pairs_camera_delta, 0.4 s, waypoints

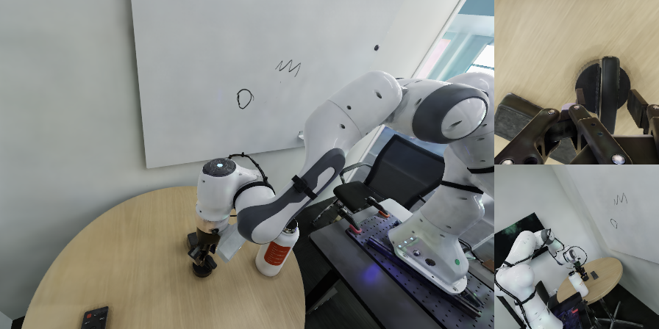R -125 283 611, -19 81 55, -54 38 -75, 47. Camera 655, 21 -81 -55

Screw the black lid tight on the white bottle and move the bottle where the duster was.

position x=-5 y=+2 z=+0 rotation rx=-0.2 ry=-0.2 rz=+0.6 grip=+1
